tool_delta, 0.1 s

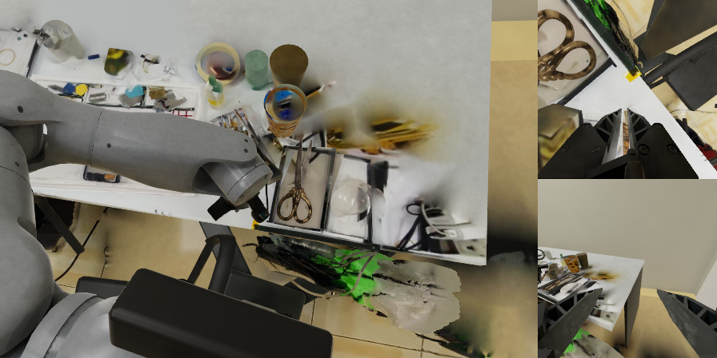R 515 641 -5, -17 27 95, 98 0 17, 78. L -57 847 184, 0 100 1, -76 1 -65, 8. Camera 864, 0 97 26, 100 0 0

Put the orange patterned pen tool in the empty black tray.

L514508471499501501492
